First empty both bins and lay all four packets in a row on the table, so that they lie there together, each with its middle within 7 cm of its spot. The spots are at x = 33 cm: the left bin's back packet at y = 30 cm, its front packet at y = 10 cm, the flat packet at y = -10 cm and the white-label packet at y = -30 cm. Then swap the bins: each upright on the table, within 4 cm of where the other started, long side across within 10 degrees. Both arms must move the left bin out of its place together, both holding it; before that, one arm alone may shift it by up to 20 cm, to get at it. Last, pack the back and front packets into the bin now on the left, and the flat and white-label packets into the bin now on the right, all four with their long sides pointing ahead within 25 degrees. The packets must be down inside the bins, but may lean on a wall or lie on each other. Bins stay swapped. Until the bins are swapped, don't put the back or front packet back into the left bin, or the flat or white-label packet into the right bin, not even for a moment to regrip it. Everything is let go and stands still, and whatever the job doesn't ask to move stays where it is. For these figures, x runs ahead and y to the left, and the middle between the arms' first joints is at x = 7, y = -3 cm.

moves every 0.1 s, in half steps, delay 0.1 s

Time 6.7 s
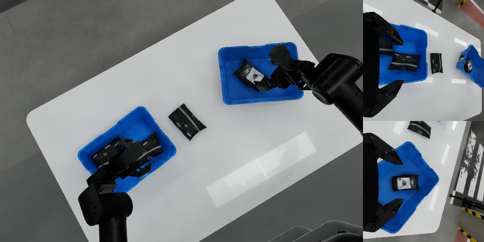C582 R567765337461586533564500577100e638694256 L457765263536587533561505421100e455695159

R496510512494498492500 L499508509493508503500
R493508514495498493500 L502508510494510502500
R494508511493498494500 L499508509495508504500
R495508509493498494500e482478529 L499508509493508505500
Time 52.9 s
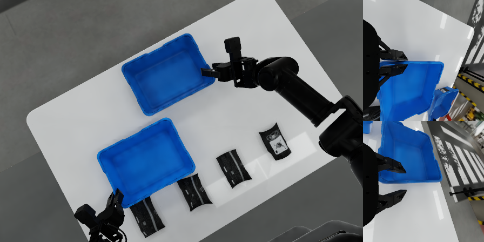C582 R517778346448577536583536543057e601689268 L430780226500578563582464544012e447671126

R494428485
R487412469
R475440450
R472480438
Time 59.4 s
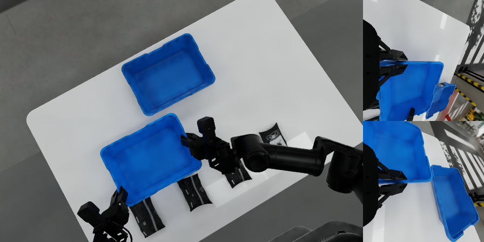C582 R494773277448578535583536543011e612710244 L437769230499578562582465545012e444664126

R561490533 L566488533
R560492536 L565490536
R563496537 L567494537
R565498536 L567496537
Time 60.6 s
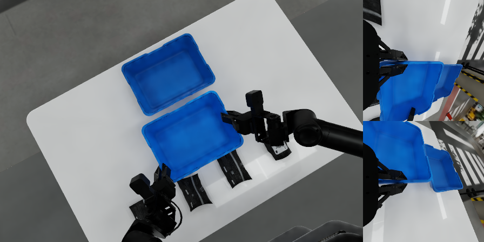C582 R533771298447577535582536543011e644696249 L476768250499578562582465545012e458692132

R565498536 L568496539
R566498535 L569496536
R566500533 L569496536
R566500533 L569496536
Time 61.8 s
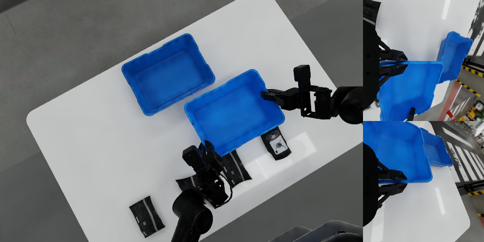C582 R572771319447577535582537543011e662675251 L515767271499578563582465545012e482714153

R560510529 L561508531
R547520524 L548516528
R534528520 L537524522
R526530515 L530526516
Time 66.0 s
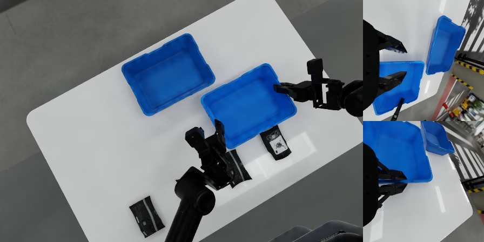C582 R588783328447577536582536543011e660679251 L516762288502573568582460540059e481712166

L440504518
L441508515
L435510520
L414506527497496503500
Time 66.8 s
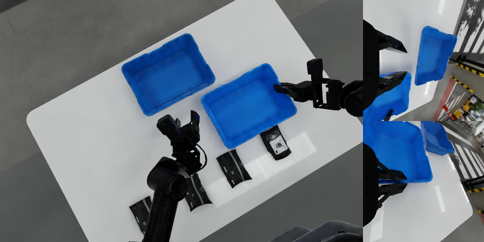C582 R588783328447577536582536543011e660679251 L494763297502575567583461541059e472707173

L440504516e493490516
L441506515e494492518
L435508520496498502500
L416504526497496503500
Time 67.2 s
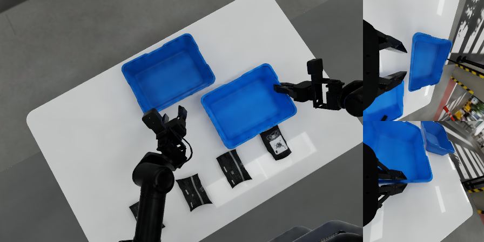C582 R588783328447577536582536543011e660679251 L483763301502575566583462541059e470704177

L442502517
L443506515
L432510519496500502500
L420504522
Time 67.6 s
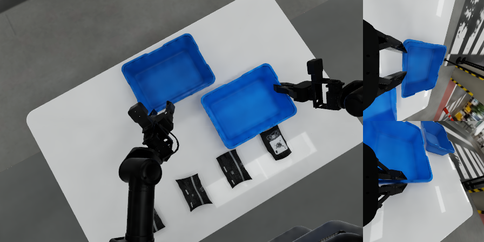C582 R588783328447577536582536543011e660679251 L472764306502576565583462541059e467700182

L443504515
L454508510
L459508510
L456504509496498502500
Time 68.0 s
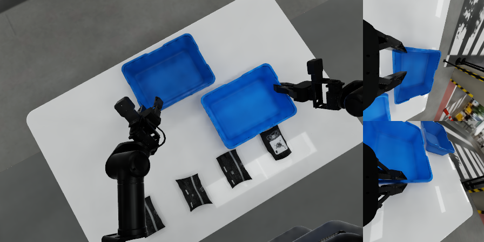C582 R588783328447577536582536543011e660679251 L462764310502576565583462541059e465695188

L464506506
L467504505
L472506501
L477506501
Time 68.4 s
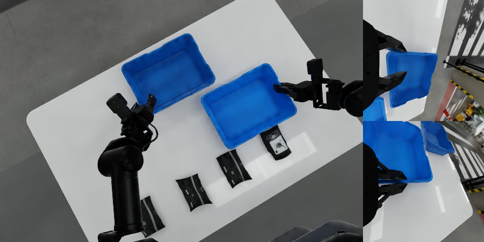C582 R588783328447577536582536543011e660679251 L457764312502577564583463542059e464692192

L478506500
L477504501
L477504501
L483504501
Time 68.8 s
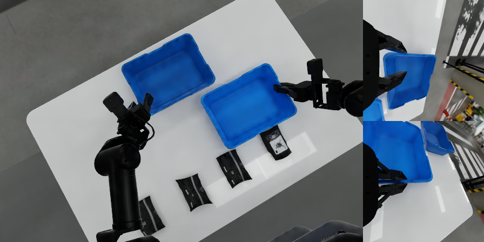C582 R588783328447577536582536543011e660679251 L454764313502577564583463542059e464691193

L488506498
L490506496
L490506496
L490504496
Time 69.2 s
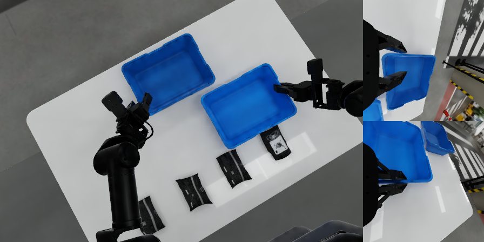C582 R588783328447577536582536543011e660679251 L453764313502577564583463542059e464690194

L490504496
L492502497
L494502496
L495502498
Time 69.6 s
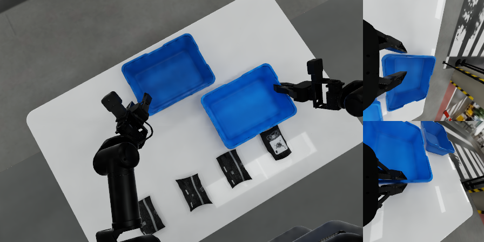C582 R588783328447577536582536543011e660679251 L453764313501577564583463542059e464690194

hold
hold
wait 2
L500512500
L500526500
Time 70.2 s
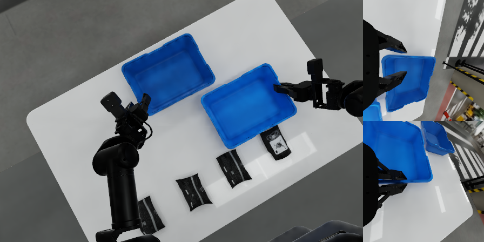C582 R588783328447577536582536543011e660679251 L452765313501577564583464542059e465690195

L502542499
L502544499
L501538497
L500520500
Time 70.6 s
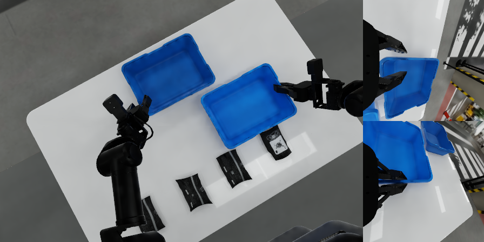C582 R588783328447577536582536543011e660679251 L452772313501577564583463542059e467690197

L500516500
L499514503
L502518499
L501514502
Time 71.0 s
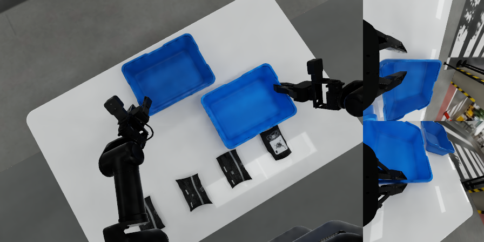C582 R588783328447577536582536543011e660679251 L452776313501577564583463542059e469690198

L501514502
L501514502
L500514500
L500508500
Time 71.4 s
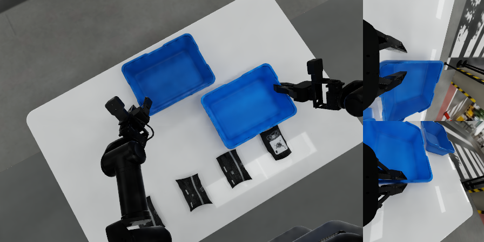C582 R588783328447577536582536543011e660679251 L452779313501577564583463542059e470690200

hold
hold
hold
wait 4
L500500500498500501460
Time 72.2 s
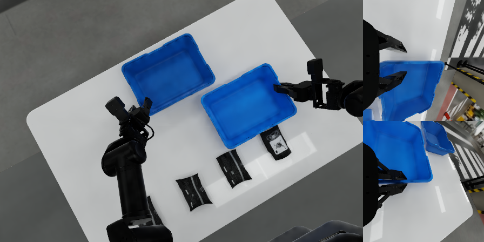C582 R588783328447577536582536543011e660679251 L452780313501577564583464542059e471690201

L500500500498500501460
L502500499500500500460
L501502497500500500468
L499502498500500500479
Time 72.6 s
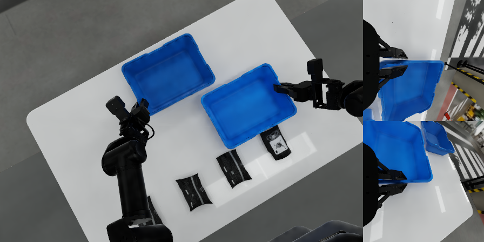C582 R588783328447577536582536543011e660679251 L452780313501577564583464542016e471690201

L498500501500500500490
L498500501500500500490
L500500500500500500490
R504492500 L499490498
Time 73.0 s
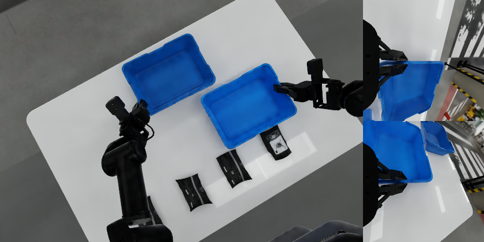C582 R588783328447577536582536543011e660679251 L452780313501577564583464542011e471690201

R507480501 L497478497
R521478513 L482478494
R532476526 L474480494
R545478540 L461484484
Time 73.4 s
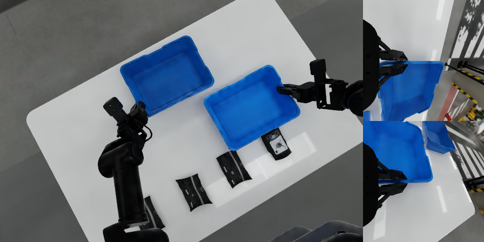C582 R592782326448579534583536543011e662677251 L449778310501578563583465543011e468690198

R550480548 L452486479
R546480554505502502490 L451490470
R539480558 L456492466
R528482558504502505490 L458494461
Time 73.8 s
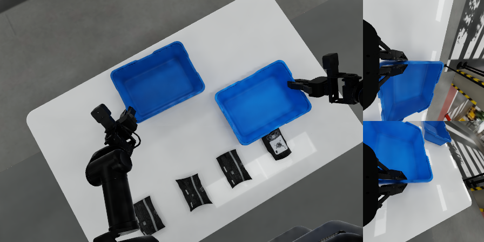C582 R603782332449579534583536543011e662675252 L439777304501578563583465543011e463689193

R521484556504502505490 L459494458
R511482558506502504490 L461494453
R504480561 L464494450502498499490
R494480563 L467494446
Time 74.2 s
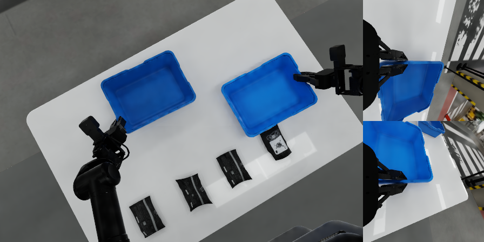C582 R609782340449579534583536543011e658677255 L430777294500578563583465543011e458690184

R488480565 L468494444
R488480548 L483494468
R482480546 L484494467
R475482554 L483494453
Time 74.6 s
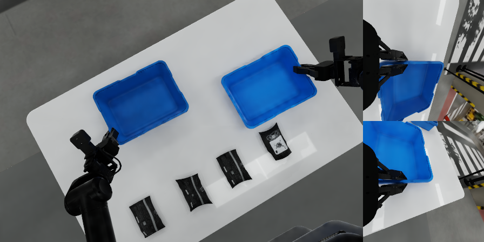C582 R609782347449579534583536543011e652679259 L425777284500578563583465543011e453690174

R475480549 L476496458
R473478550 L481494460e494504459
R464482554 L488494449e494502448
R465480551 L481496454
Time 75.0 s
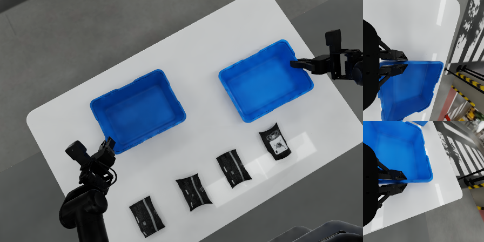C582 R605782354449579534583536543011e644681264 L421777274500578563583465543011e451689166

R478480535 L484494455
R487480525 L488494444
R485480521 L484496446
R486482519 L488496449
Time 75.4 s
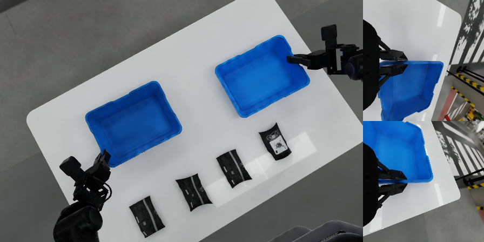C582 R603782358449579535583535543011e638682267 L417777262500578563583465544011e449687155

R487482516 L491496441
R487482516 L487494443
R487482516 L489496446
R487484516 L495498450
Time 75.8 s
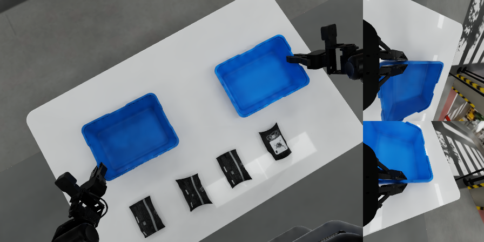C582 R602782358449579535583535543011e638682267 L414777249500578563583465544011e447684145

R490488513 L494498455
R494492507 L496498465
R498496505 L497496477
R499502503 L498500484
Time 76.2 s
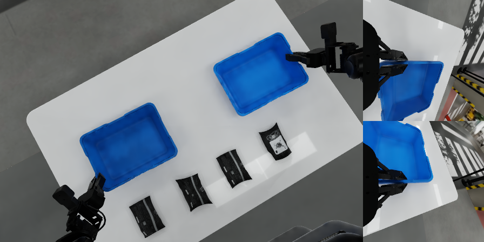C582 R601780360448577536583536543011e637681268 L413777240500578563583465543011e447680139

R498506501 L498502486
R500508500 L498504486
R502510499 L499504487
R502510499 L499504487
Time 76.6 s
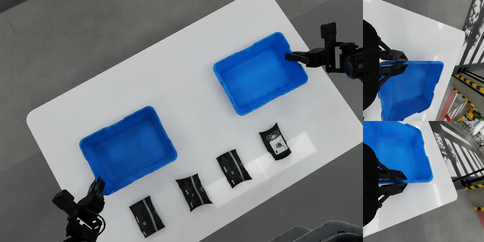C582 R601781360447577536582537543011e636682268 L413778237500577563583464543011e446679137

R501510497 L497504488
R501510497 L497504488
R501510497 L496502491
R503508497 L498500494
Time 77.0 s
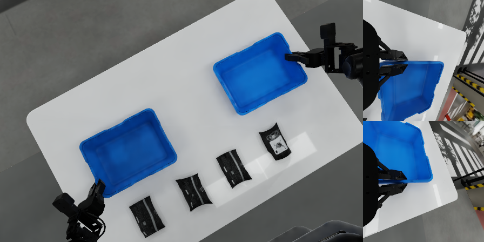C582 R601782360447577536582537543011e635682268 L413779235500577563583464543011e447679136

R503504497
R503504497
R503506497
R503506497
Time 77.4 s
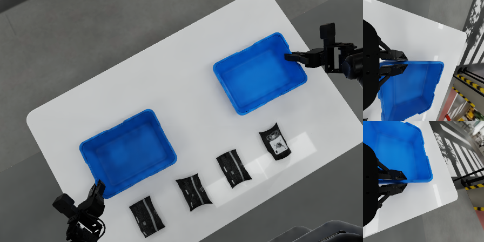C582 R601782360447577536582537543011e634682268 L413780234500577563583464543011e447678136

R503504497
hold
hold
hold
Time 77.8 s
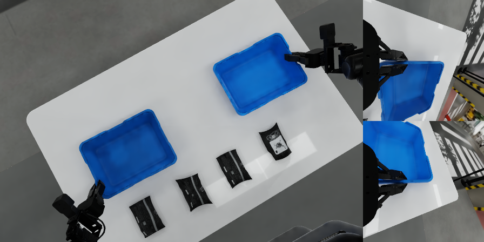C582 R601782360447577536582536543011e634682268 L413780234500577563583464543011e447678136

R502502499497500499540 L499498503500500500540
R502500499497500499540 L499498503500500500540
R498496501500500500540 L500498500500500500540
R498496501500500500540 L501498497500500500540
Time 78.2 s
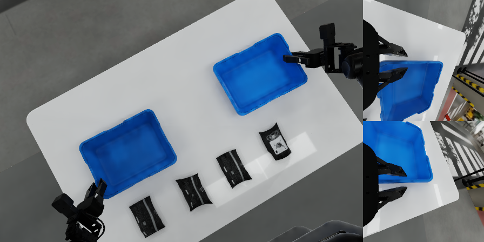C582 R601782360448577535583536543041e634682269 L412779235500577564583464543041e446678136

R502476499500500500540 L501490497500500500540
R501452502500500500540 L502482499500500500540
R497434499500498500528 L500474500498500501528
R490428491500498500515 L501470497498500501516
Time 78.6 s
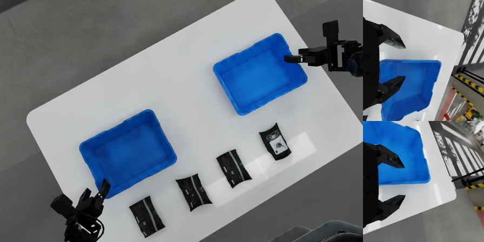C582 R601776360448578536583536543089e640679267 L412776235500577564583464543089e446676134

R492426490502498499505 L501466497500500500506
R480452467 L505468496
R468478444500498496500 L507468495
R463494431500498494500 L507470495
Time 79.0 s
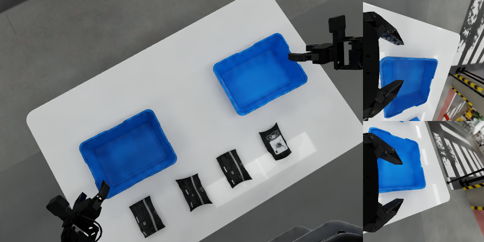C582 R599764356449578537583535543100e652674263 L413769234500577564582464544100e444670132

R463496435500498496500 L513478490495502504500
R464504435500498496500 L522484485493502505500
R464508433500498494500e523504473 L527486482495502504500
R478506457e512508482 L518494486
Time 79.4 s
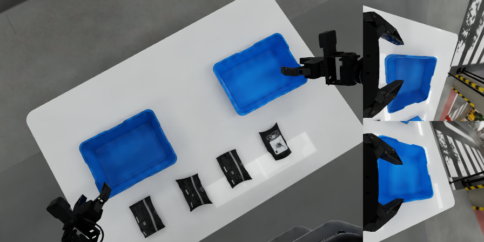C582 R592764343453580537585531543099e659672257 L415764232498578562584467544100e442663130

R474502459 L522504485496500502500
R472502449500500496500 L527508480495500504500
R464506433500498494500 L531510476493502505500
R477504460 L524510484
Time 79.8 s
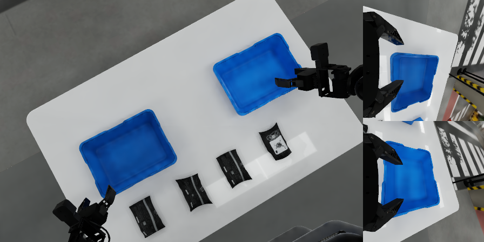C582 R586765332455581537586528543099e662672253 L419763230496580560585471545100e442658128

R477504460501498497500 L522510485496500502500
R471502451 L525510481495500504500
R461506432498498496500 L533512476493502505500
R479504459 L522508485
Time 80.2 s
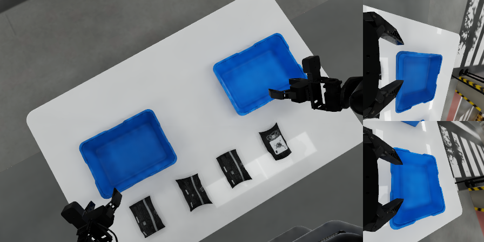C582 R581766322457582537586525543099e664673251 L423764227493581558585475545100e441655128

R472502459499498498500 L521508483496500502500
R470504448500500496500 L524508479495500504500
R458506431500498496500 L533514476493502503500
R475506456 L522510485
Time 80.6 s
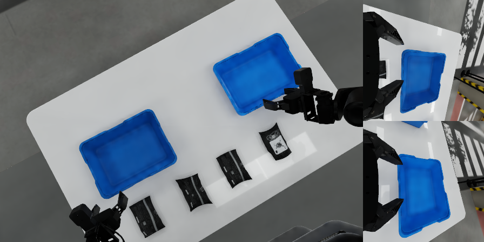C582 R575766313460584538587522543099e665674249 L428765223491583556586478546100e441652127

R475506456 L520506485495500504500
R472506449500500496500 L522508480494500507500
R460508430500498494500e488540477 L534510477495502504500
R472504458e491530484 L521508483
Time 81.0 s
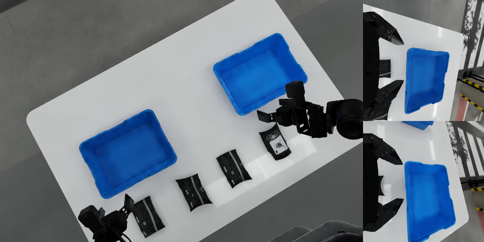C582 R570768303463585538588519544099e664678247 L432766220489584553587482546100e441651127

R474502459 L521508483496500502500
R472504453500500496500 L522508480493500505500
R460508430498498494500 L532510478493502505500
R472502459 L521506487
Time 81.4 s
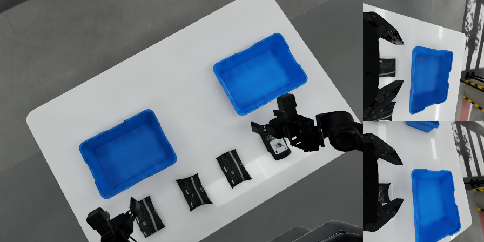C582 R565769293466586538589516544099e662684243 L436768217486585551587486547100e441650127

R473502461502498499500 L522508485496502502500
R469504452502500495500 L522508480495500504500
R458508429498498496500 L531510476493500505500
R472502459 L522508485
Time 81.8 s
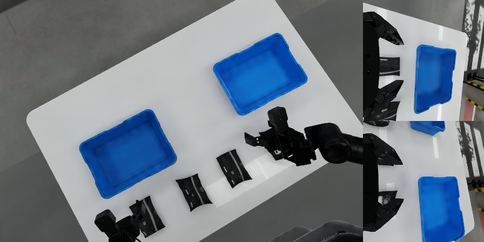C582 R559770283468587538589513544099e659690240 L441769214484586548588490547100e441650127

R473502461499498498500 L523506486496502502500
R470506449502500495500 L525508481495500504500
R457506431500498496500 L532510478495500504500
R474504457 L523508486
